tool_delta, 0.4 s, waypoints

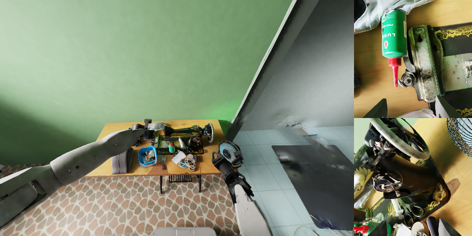R 228 615 312, -14 42 90, 66 71 -23, 45. L -194 656 479, 7 87 49, 99 0 -13, 43. Base. Camera 788, 0 70 71, 100 0 0

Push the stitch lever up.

R461497525511503513501 L507518529505491487501 B500500500
